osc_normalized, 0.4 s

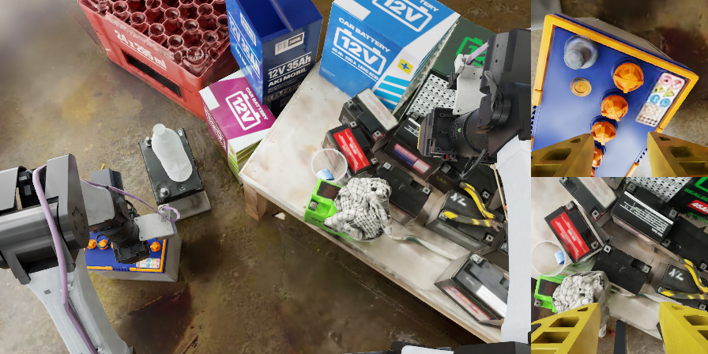R 333 -288 295, 34 -6 -94, -17 -99 1, 38. L 288 276 -80, -3 0 -100, -95 -31 3, 35. Camera 69 0 892, 35 -2 -94, -6 -100 0

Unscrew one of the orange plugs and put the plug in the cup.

[-0.089, -0.217, 0.078, -0.010, -0.039, -0.213, 0.22, 0.001, -0.002, -0.027, -0.001, 0.005, -0.319, 0.28]
